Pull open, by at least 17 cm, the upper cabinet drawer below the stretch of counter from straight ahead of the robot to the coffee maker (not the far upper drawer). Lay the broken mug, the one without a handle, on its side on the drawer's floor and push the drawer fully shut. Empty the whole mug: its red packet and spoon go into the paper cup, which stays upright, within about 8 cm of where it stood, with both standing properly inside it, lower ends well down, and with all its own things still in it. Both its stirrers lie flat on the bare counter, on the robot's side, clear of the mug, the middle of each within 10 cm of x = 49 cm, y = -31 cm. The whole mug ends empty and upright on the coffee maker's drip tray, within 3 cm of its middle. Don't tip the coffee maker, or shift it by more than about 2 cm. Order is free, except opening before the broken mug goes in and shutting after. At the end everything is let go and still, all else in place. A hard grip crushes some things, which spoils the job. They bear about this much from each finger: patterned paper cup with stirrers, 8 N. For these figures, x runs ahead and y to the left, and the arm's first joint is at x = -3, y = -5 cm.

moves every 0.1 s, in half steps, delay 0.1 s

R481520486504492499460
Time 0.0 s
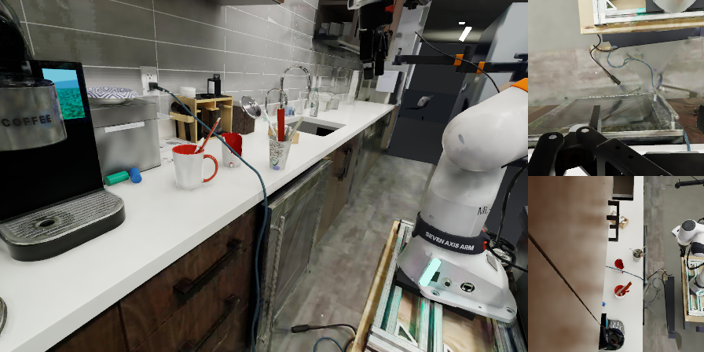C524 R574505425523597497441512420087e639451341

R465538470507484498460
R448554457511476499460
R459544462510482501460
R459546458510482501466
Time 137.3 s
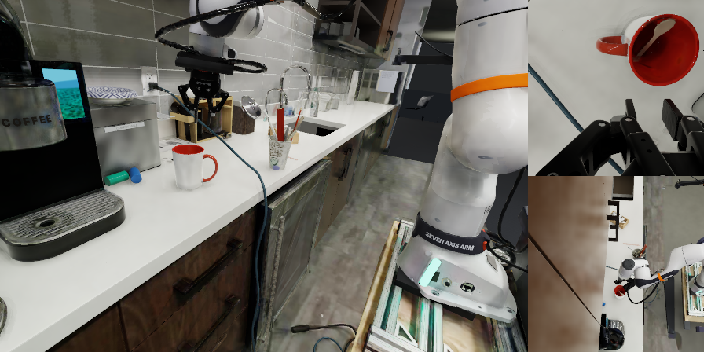C524 R460546434495600505401495491031e571450385

R465510451494502494500
R466506454493500496500
R467502456495500496500
R471500458
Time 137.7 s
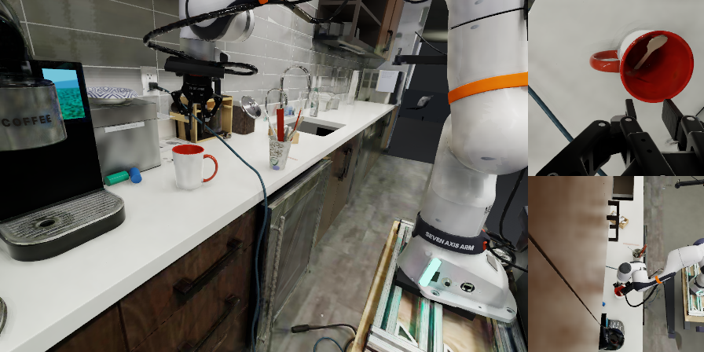C524 R457549430498600503400499493031e567453385

R473500458494500498500
R475500459
R475500459494500498500
R476498463
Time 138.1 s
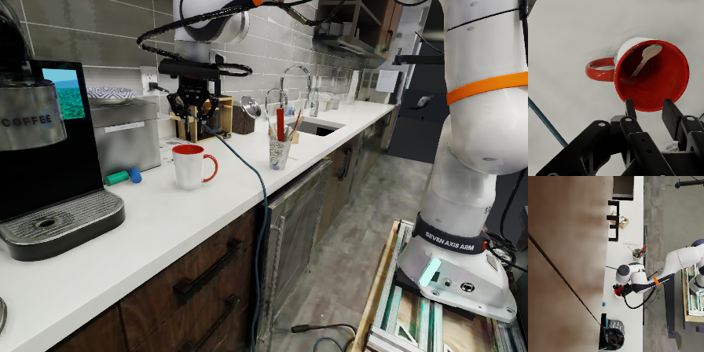C524 R456550428500600502400500495031e565454386

R479494466
R480492469
R484490470
R484490470
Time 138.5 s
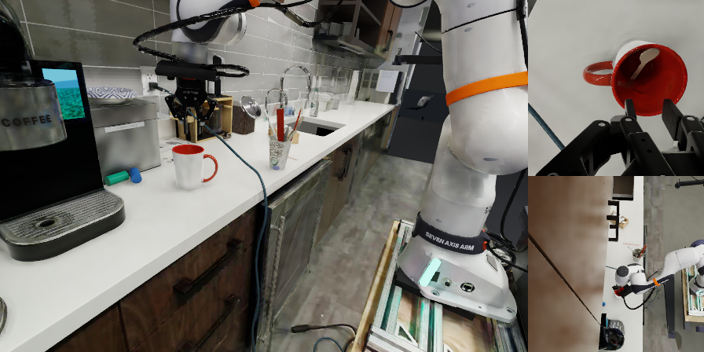C524 R455551427500600501400501495031e564454386

R484490470
R485490473
R491494483
R495498490
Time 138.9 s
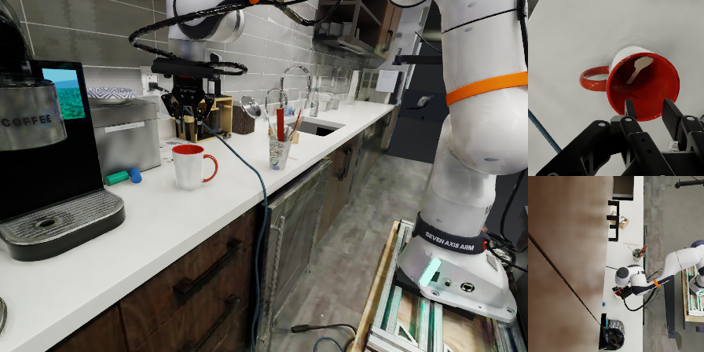C524 R453549424500600501400500494031e564455385

hold
hold
hold
hold
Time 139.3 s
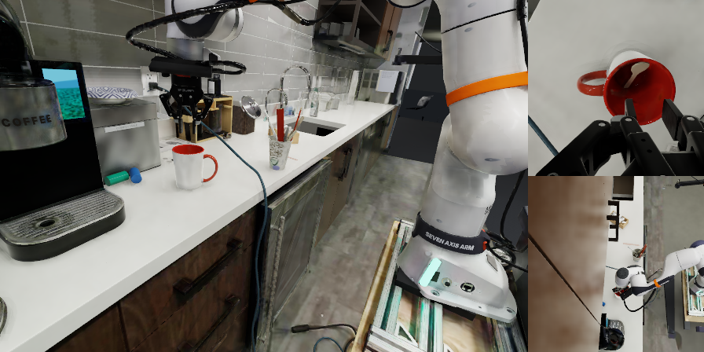C524 R453550423500600500400500494031e564455385

hold
R501498504
R501500504
R503500503
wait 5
R501524498500504500500
R499548496500508500500
R499564496500510500500
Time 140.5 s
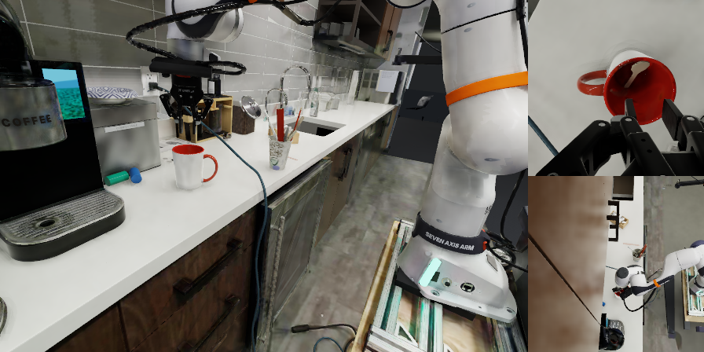C524 R453552423501600499400501495031e563456386

R495572496502512501500
R493566496503510503500
R492556498505508504500
R493548496505506504500
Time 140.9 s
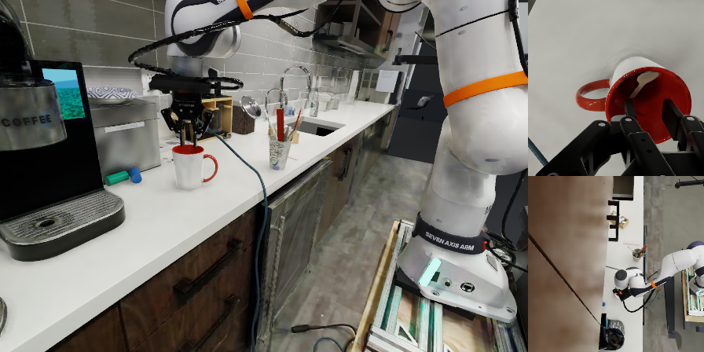C524 R453561423502600498400502498031e561457387

R495538494505506504500
R495528496505504504500
R494522492505504504500
R495518490506504506500
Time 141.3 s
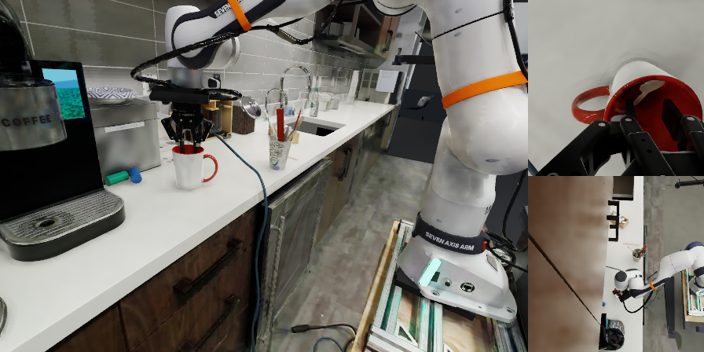C524 R454566422503600497400502498031e559458387

R493518488506504506500
R496518486505504504500
R496518486505504504500
R496518486505504504500
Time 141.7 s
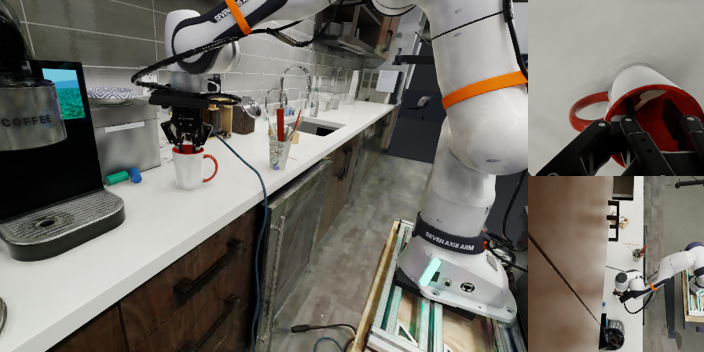C524 R453568421502600498400502499031e559459387

R495514490505504504500
R496512493505504504500
R495508494505504504500
R497506495505502504500
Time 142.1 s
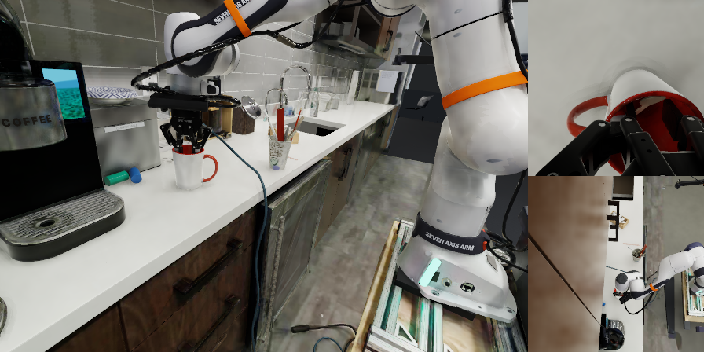C524 R453569420502600498400502499031e559459387

R497506495505502504500
R497506495505502504500
R499506496506502502500
hold
hold
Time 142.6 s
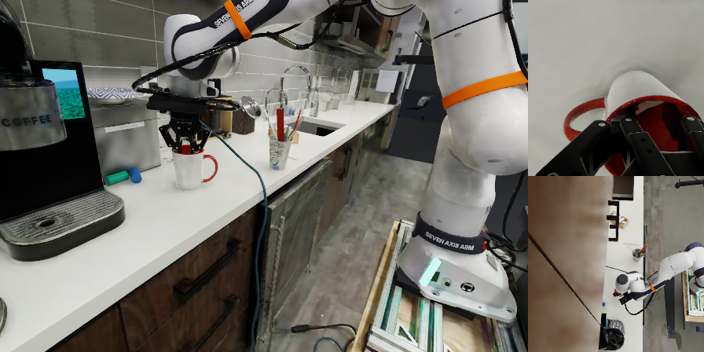C524 R452570419501600499400501500031e559459386

R503496503
R503494503
R503494503
R503494503
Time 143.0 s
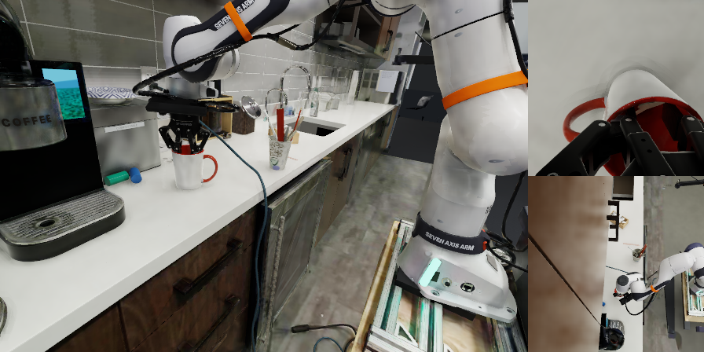C524 R452570419501600500400501500031e559459386

R502494501
R502496501
hold
hold
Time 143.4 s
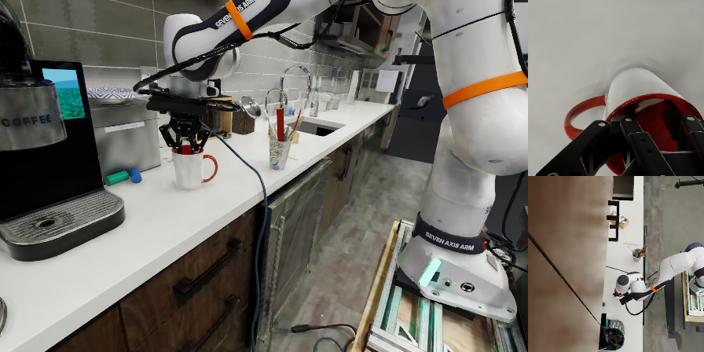C524 R453569419500600500400500500031e559458386

hold
hold
R500500500500500500469
R500500500500500500469
R500500500500500500472
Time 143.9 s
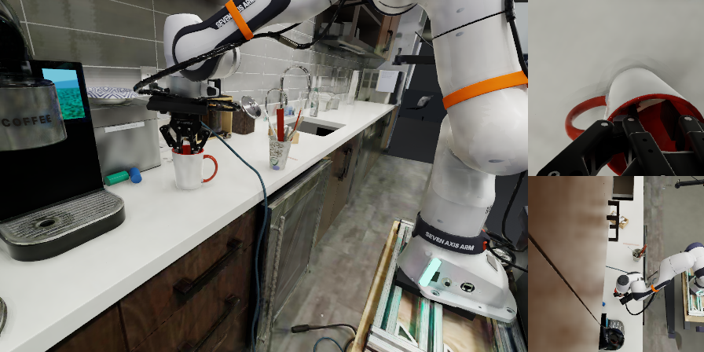C524 R453569419500600500400500500020e559458386

R500500500500500500480
R500500500500500500480
R500500500500500500480
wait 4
R500474500
R500448500
R500404494
R502370488
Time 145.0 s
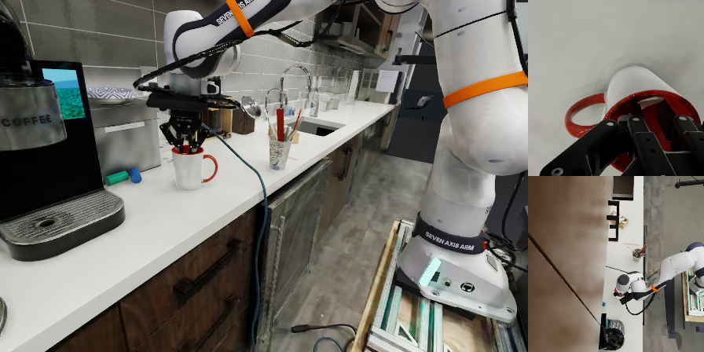C524 R453563420499600501400499500020e562456385

R503348482
R502342480
R524366503503488503490
R541392529508478509490
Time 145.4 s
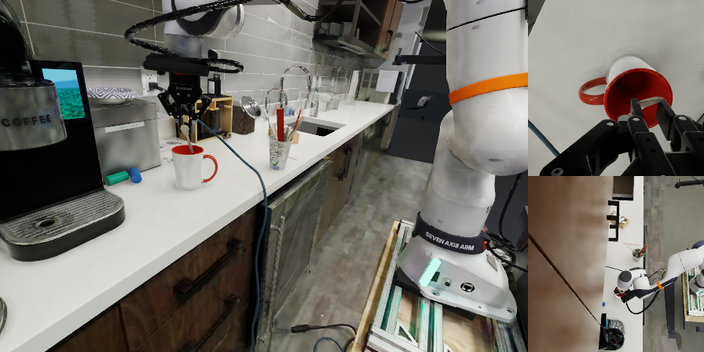C524 R453542419498600503400498499020e568452382

R557424551511468512490
R568448565513464512490
R564464564513466512490
R557472568515466513490
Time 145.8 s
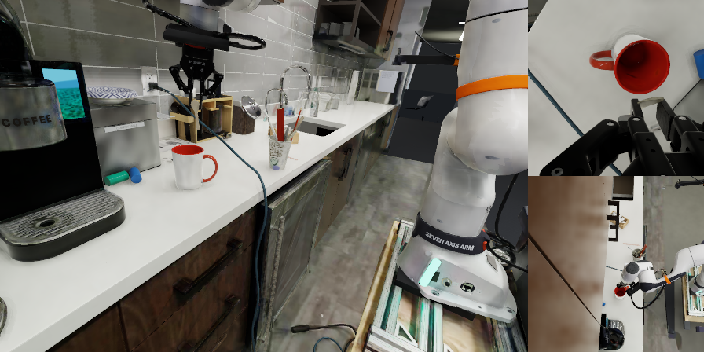C524 R461531427491599509401492485020e578446379

R552476570516464515490
R542478567516466515490
R541478571516464515490
R538476574516464515490
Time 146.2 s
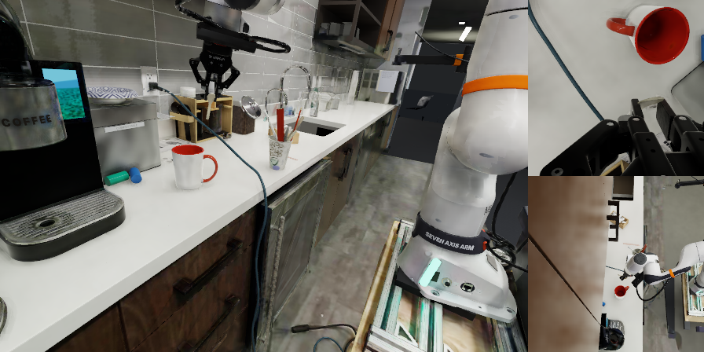C524 R467527438482597515405487470020e586443378

R535476571514466515490
R532472573514466515490
R530468574514464517490
R526468573514466517490
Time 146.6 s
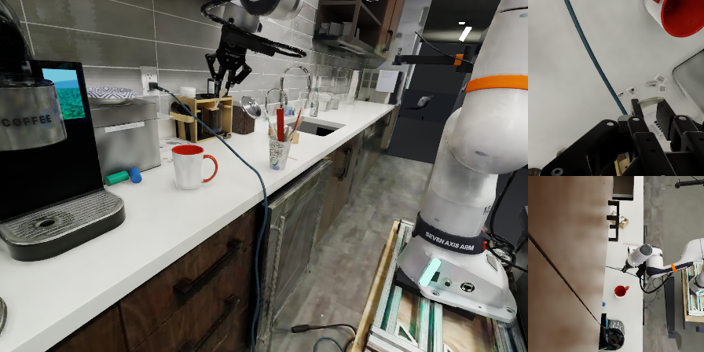C524 R474522452472594520413484453020e592442377

R525464575514466517490
R523462576514466517490
R522458578514466517490
R521458582516466517490
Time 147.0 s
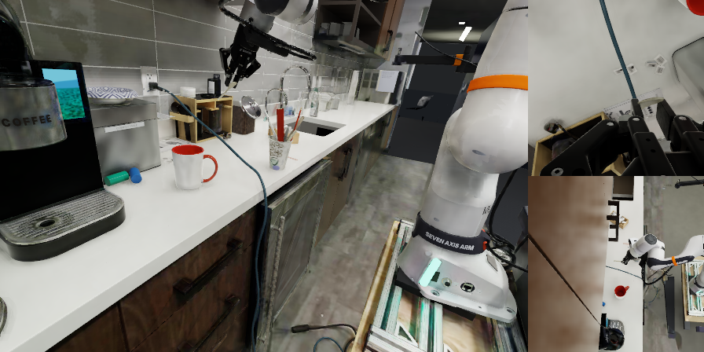C524 R478517463463590521421481441020e595441377

R518460585516464515490
R515460586518464516490
R512470591518464516490
R508476597518466516490
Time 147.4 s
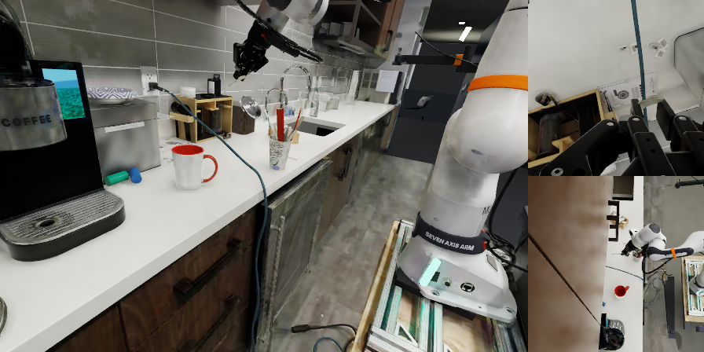C524 R483512476451585521435480427020e597441379

R502484601518466516490
R499502606520466517490
R496520608521466515490
R496530608521468515490
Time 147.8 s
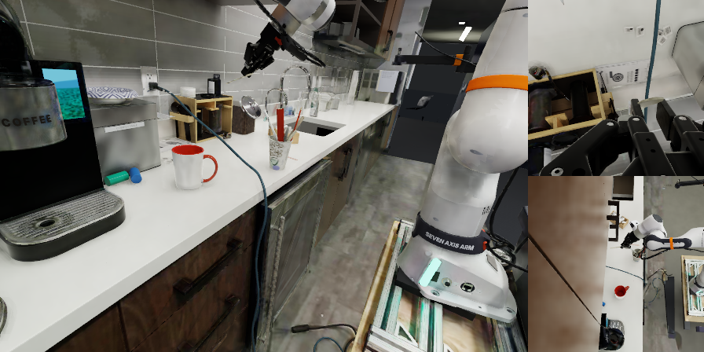C524 R488512488441579518448481417020e595442382

R500544601521470513490
R507552592521470513490
R511556585519468512490
R518560570517470512490
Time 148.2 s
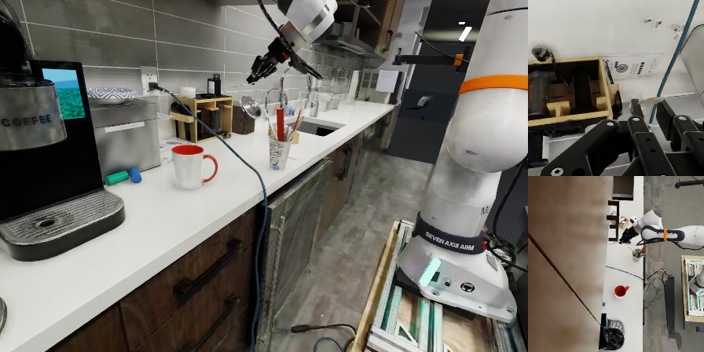C524 R492521499434573517460485409020e590444388

R524562560515470513490
R528564551515472513490
R532566537515474513490
R538568526513476512490
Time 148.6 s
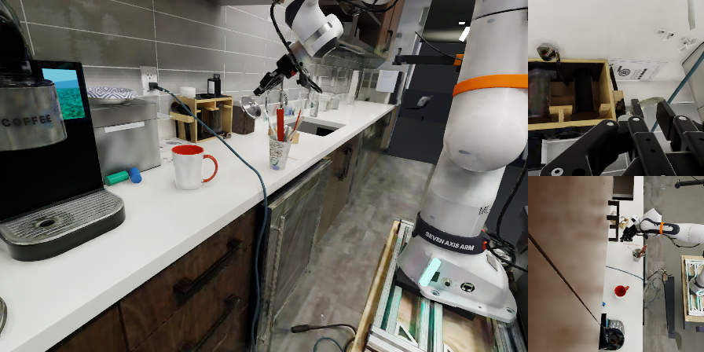C524 R499532504429569513471489405020e588446392

R541570515513476512490
R547570504512478510490
R549568496512480510490
R550566493511482512490
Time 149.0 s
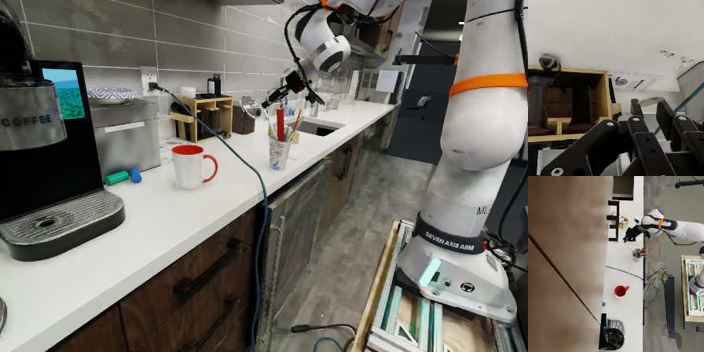C524 R508543504426567510480492402020e588448395

R533546495509486511490
R535546494510486509490
R538548493510486509490
R547558491509486511490
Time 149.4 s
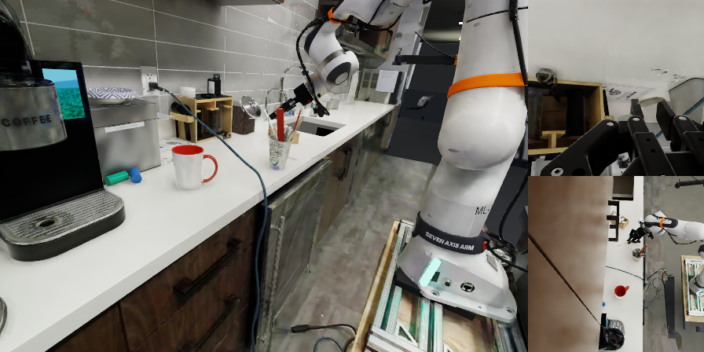C524 R514550501424565508484494401020e588448397

R537546497509488511490
R540550498510488509490
R543552496510488509490
R548560494511486512490
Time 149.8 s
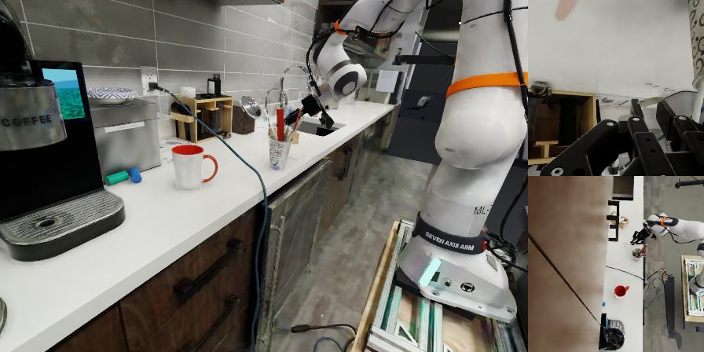C524 R523559497422563505490495401020e589449399

R536546499509490511490
R533554502509490511490
R530562505510490509490
R526566504510490509490
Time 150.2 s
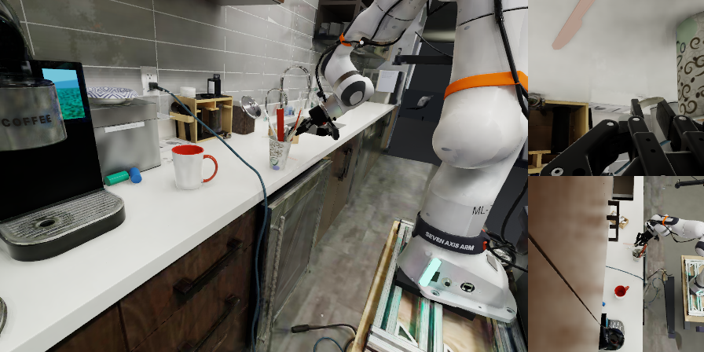C524 R529567495421561503494497400020e589450402

R518572510508494509490
R508568515506496508490
R500560519506496506490
R495550522506496506490
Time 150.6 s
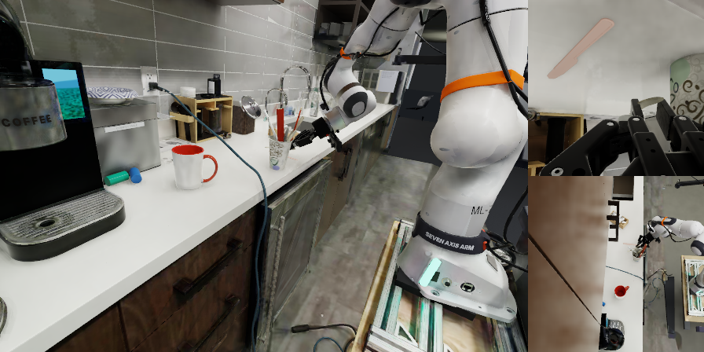C524 R532577493421561502495497400020e587453407

R492538525506496506490
R489530528508498507490
R489524530508498509490
R489522530508498509490
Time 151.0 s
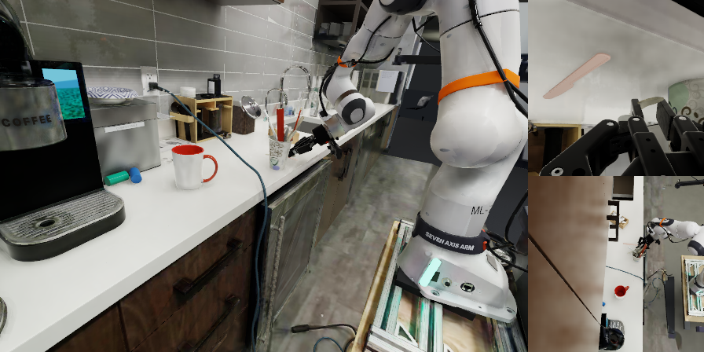C524 R533583492421561502496497400020e585456410

R487522527506498508490
R487522529506498506490
R487522529506498506490
R487516529506498506490
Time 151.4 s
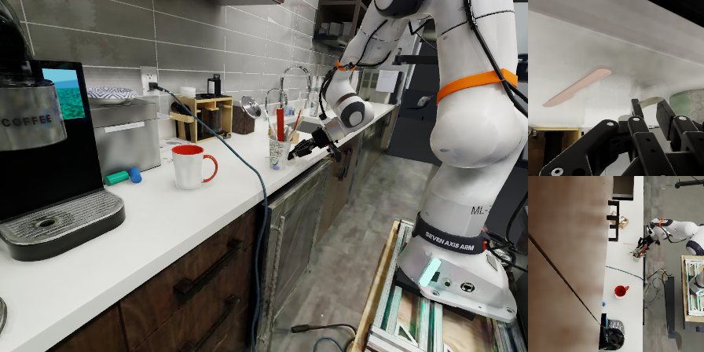C524 R533586492421561502496497400020e584457411

R489510528506498508490
R489506528508498509490
R489502528508498509490
R489502528508498509490
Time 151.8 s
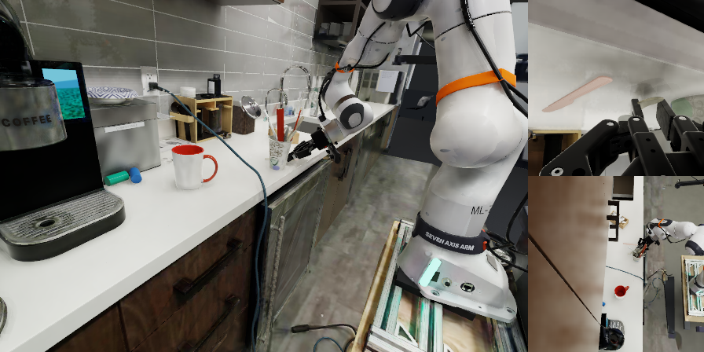C524 R533586493421561502496497400020e583458412

R487502527506498508490
R491504522505498506490
R495506517
R495504509
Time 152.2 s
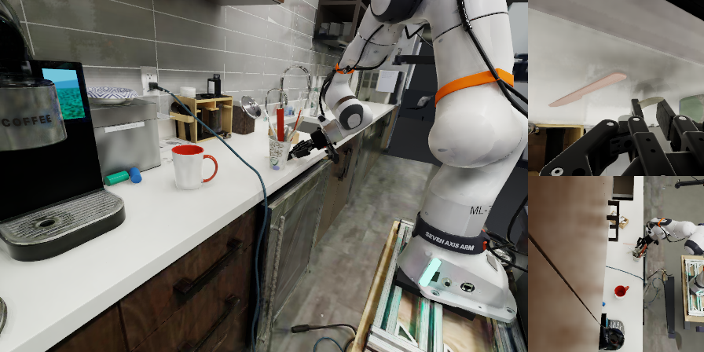C524 R532587496419558502497500400020e583459414

R497502503
hold
R499496496
R501496496
